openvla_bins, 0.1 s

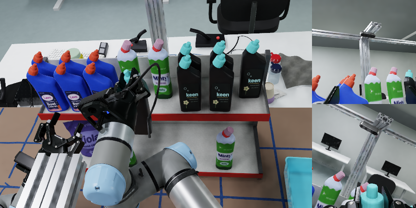R -67 -71 762, 10 -76 64, 84 -28 -46, 33. L -252 40 889, 40 -90 15, 87 33 -35, 87. Camera 1196, -13 -66 -74

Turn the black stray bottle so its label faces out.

139 133 108 128 128 128 1 148 139 119 138 149 128 254
